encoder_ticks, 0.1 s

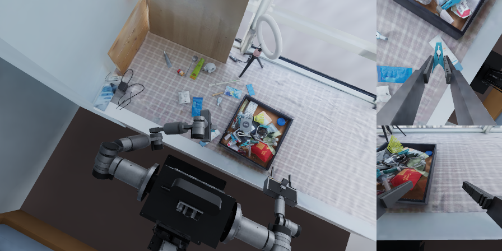R joints 64 -70 -68 -137 28 64 1, 316 -407 135, 78 -1 -62, -1 -100 0, 92. L joints -117 -107 148 -100 -16 113 -4, 367 40 111, 11 -23 -97, -91 -42 0, 18. Camera 99 51 1408, 18 9 -98, 43 -90 0
2781,1247,1276,484,2370,2779,2063,92,721,825,3728,908,1866,3333,2008,18

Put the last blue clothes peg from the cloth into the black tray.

2781,1247,1276,484,2370,2779,2063,92,718,736,3735,1016,1924,3274,1988,4
